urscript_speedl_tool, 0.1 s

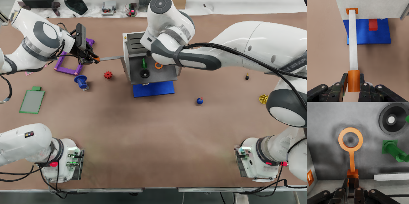R 16 695 554, -1 96 27, -99 2 -11, 12. L -313 717 510, 46 88 8, 13 3 -99, 23. Camera 935, -1 94 35, 100 1 0

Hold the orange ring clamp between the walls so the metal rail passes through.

speedl(in_tool([0.000, 0.000, 0.000, 0.00, 0.00, 0.00]), a=5) # right
rq_move(254) # right
speedl(in_tool([0.022, -0.001, 0.011, 0.04, 0.01, 0.02]), a=5) # left
rq_move(255) # left
